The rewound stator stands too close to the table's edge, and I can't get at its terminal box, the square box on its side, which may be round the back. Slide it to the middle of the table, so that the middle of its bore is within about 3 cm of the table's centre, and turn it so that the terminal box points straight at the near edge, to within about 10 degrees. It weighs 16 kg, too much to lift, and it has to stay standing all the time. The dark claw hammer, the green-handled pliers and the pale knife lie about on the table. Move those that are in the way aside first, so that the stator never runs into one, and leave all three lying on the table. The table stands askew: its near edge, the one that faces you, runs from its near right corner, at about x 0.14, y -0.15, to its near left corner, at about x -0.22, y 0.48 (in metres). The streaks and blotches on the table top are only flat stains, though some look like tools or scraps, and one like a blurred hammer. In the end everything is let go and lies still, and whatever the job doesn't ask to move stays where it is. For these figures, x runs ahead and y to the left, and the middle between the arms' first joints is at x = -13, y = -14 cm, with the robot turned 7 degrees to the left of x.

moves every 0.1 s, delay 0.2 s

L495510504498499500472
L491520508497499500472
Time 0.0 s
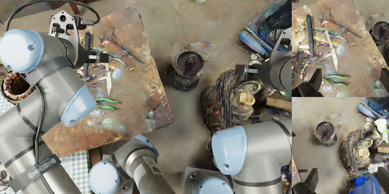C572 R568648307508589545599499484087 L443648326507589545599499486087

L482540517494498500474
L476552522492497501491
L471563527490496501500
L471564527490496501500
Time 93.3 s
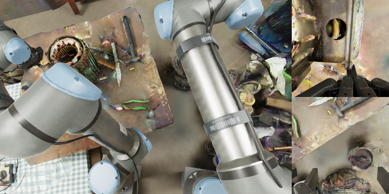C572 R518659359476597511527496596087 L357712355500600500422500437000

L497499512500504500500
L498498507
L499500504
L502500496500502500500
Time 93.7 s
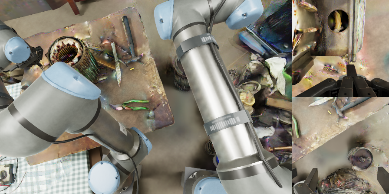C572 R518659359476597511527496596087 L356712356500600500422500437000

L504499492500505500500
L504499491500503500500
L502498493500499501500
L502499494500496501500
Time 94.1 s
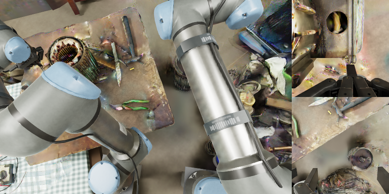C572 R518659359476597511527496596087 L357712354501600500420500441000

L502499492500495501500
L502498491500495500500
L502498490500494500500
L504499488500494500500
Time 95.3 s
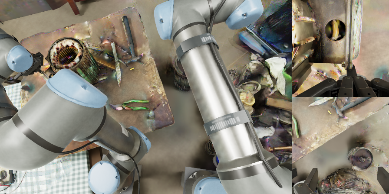C572 R518659359476597511527496596087 L360712345500600500433500425000

L507501488500494499500
L507501489500494499500
L508501488499494500500
L508501489499494499500
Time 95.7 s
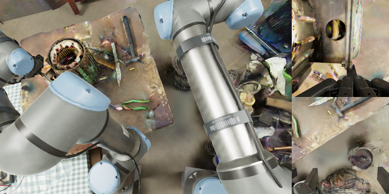C572 R518659359476597511527496596087 L361712342500600500438500421000

L508501489499494499500
L508501489500494499500
L508501489500494500500
L508500489500494500500
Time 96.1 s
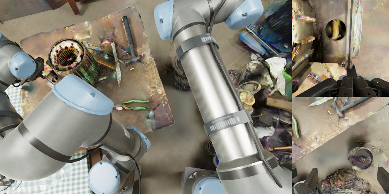C572 R518659359476597511527496596087 L363712338500600500445500416000

L509500489499494499500
L509501489499494499500
L509501490499494499500
L509501490500494500500
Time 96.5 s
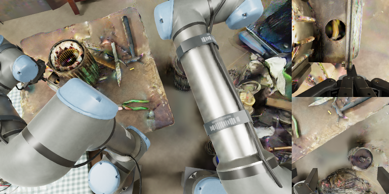C572 R518659359476597511527496596087 L365712335500600500452500412000

L510501490499494499500
L510501490499494499500
L509501491499494499500
L510501491500494499500
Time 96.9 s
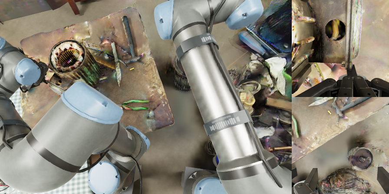C572 R518659359476597511527496596087 L367712332499600500459500409000

L509501492500495499500
L508501493500496499500
L500500500500500500500
hold
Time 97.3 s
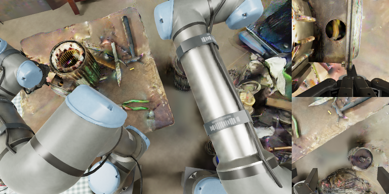C572 R518659359476597511527496596087 L369712330500600500464500407000

L498500503
hold
hold
L503500497
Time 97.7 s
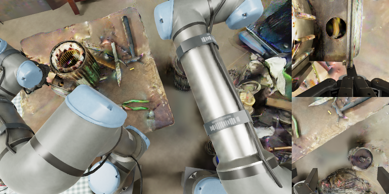C572 R518659359476597511527496596087 L369712330500600500464500407000

L506500495500499499500
L507500494500497499500
L507500494500496499500
L508501493499496500500
L509501493499496500500
L510501492499495499500
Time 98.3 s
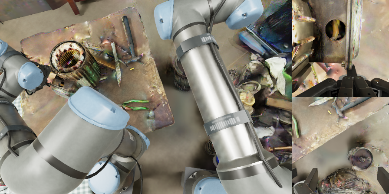C572 R518659359476597511527496596087 L370712328500600501467500406000

L511501492500494499500
L512501491500494499500
L512501492500494499500
L512501492500494499500
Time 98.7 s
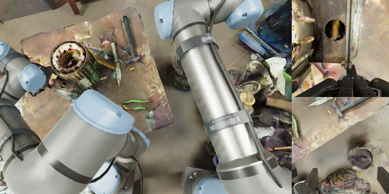C572 R518659359476597511527496596087 L373712326499600500474500403000

L511501492500493499500
L512501492500493499500
L512501492499494499500
L512501493499494499500
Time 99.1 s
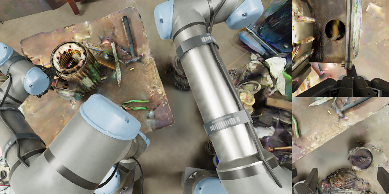C572 R518659359476597511527496596087 L376712323500600501482500402000

L513501493499494499500
L513501493500494499500
L513501493500494499500
L513501494500494499500
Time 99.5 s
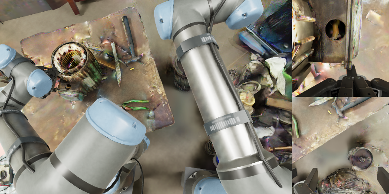C572 R518659359476597511527496596087 L379711321500600500489500401000

L513502494500494499500
L514502494500494499500
L514501494500494499500
L513501495500494499500
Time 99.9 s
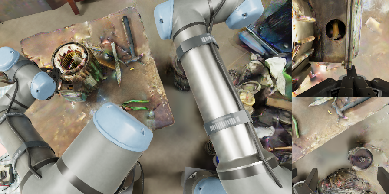C572 R518659359476597511527496596087 L382712319500600500497500400000

L514501495500494499500
L500500500500500500500
L500500500500500500500
L486500506500504500500
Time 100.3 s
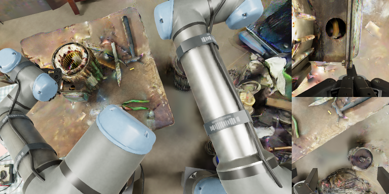C572 R518659359476597511527496596087 L385712318500600500504500400000

L491499504
L497500501
hold
L505500499500501500500
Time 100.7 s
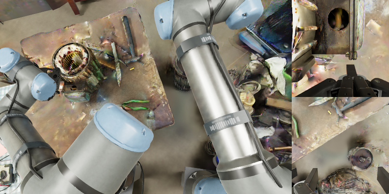C572 R518659359476597511527496596087 L382712319500600500500500400000

L509500499499502500500
L510500498499501500500
L507500497499498500500
L506500496500496500500
L507500496500495500500
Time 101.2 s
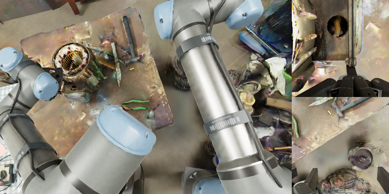C572 R518659359476597511527496596087 L384712319500600500499500400000

L509500495500495500500
L510500495500495500500
L512500495500495499500
L513501496500494499500
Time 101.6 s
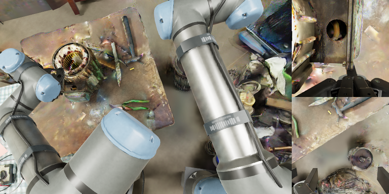C572 R518659359476597511527496596087 L386712317499600500506500400000

L513501496500494499500
L513501496500494499500
L513501497500495499500
L514501497500495499500
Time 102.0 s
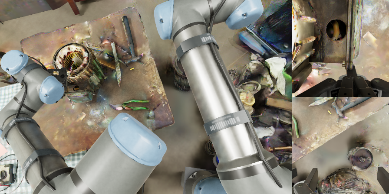C572 R518659359476597511527496596087 L389712316500600500513500401000

L514501497500495499500
L514501497500494499500
L513501497500494499500
L512501498500495500500
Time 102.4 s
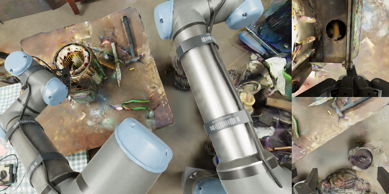C572 R518659359476597511527496596087 L393712315500600500520500402000

L510501498500497500500
L508501499500498499500
L506501500
L505501500
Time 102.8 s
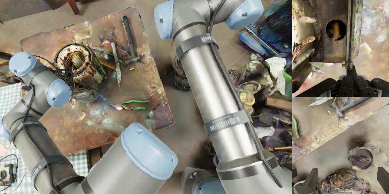C572 R518659359476597511527496596087 L395712314499600500525500403000

L504501500
L504501500
L504501500
L503501500
L503501500
L503501500
L503501500
L503501500
L503501500
L503501500
L503501500
L497494502
L491487504
L476475500
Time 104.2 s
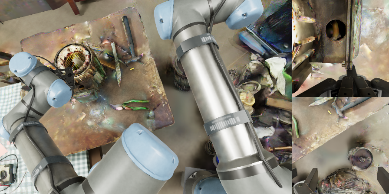C572 R518659359476597511527496596087 L396711314500600500526500403000

L466469494
L459465485500500500540
L460466480500500500540
L460468477500500500540
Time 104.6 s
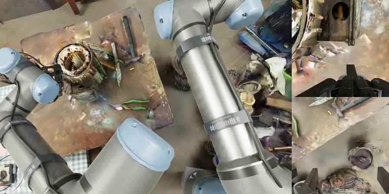C572 R518659359476597511527496596087 L385701313501600500525500403001

L461468478500500501540
L470475483500500501540
L479482487500500500540
L491492494500500500534
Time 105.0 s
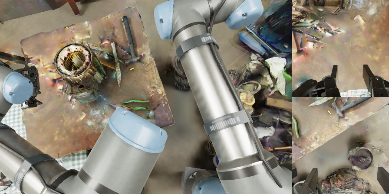C572 R518659359476597511527496596087 L373691306500600500525500403047

L496497498500500500520
L500500500500500500507
hold
hold
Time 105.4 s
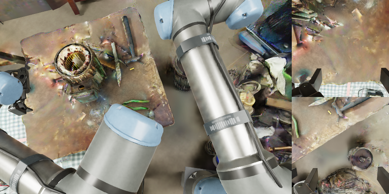C572 R518659359476597511527496596087 L369688303500600500525500403087

hold
hold
hold
hold
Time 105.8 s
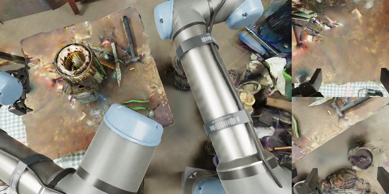C572 R518659359476597511527496596087 L369688303500600500525500403087

hold
hold
hold
hold
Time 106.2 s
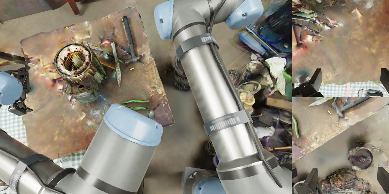C572 R518659359476597511527496596087 L369688303500600500525500403087

hold
hold
hold
hold
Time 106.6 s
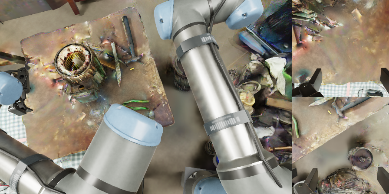C572 R518659359476597511527496596087 L369688303500600500525500403087

done
